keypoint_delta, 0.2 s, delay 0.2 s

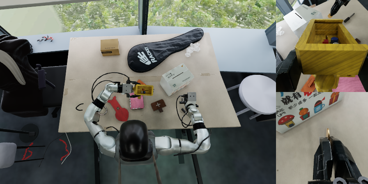R 314 972 295, -1 69 72, 100 1 0, 1. L 3 845 312, 94 32 5, -6 33 -94, 62. Camera 1039, 0 94 33, 100 0 0

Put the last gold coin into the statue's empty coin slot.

R499495520497518478487515483 L500500500502487539497513462
